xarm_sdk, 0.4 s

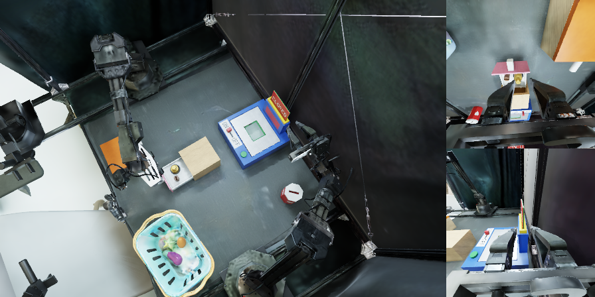R 381 -89 200, 2 100 0, 100 -2 0, 29. L -103 40 123, 13 1 -99, -4 100 1, 33. Camera -33 -301 1193, 15 26 -95, 86 -50 0
right.set_servo_cartesian([380.5, -89.0, 200.5, -136.9, -89.9, 46.0])
right.set_gripper_position(414)
left.set_servo_cartesian([-103.2, 39.7, 122.9, 179.5, 7.5, -177.5])
left.set_gripper_position(461)

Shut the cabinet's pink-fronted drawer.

right.set_servo_cartesian([380.6, -89.0, 200.6, -152.0, -89.9, 61.1])
right.set_gripper_position(422)
left.set_servo_cartesian([-124.8, 37.1, 120.2, 180.1, 10.6, -177.7])
left.set_gripper_position(465)
